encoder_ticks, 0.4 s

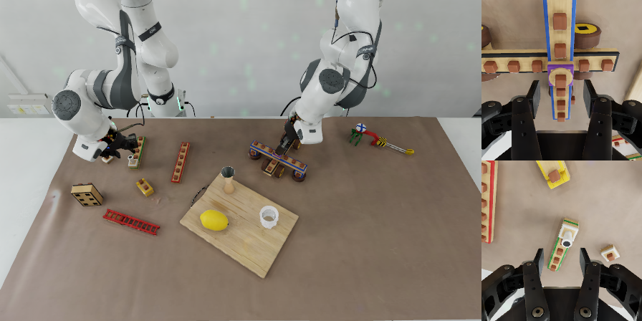R joints -25 -1 20 -124 0 105 -22, 441 -440 123, -32 3 -95, 28 -95 -12, 50. L joints -55 -2 22 -129 -18 126 -76, 421 107 121, -14 -24 -96, 84 -55 1, 49. Camera 1043 -50 897, -59 1 -81, 1 100 1
1766,2035,2273,633,2053,3248,1797,50,1423,2021,2295,581,1839,3480,1181,49

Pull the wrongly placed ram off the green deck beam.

1778,2184,2273,694,1988,3219,2045,50,1429,1989,2291,615,1882,3418,1134,49
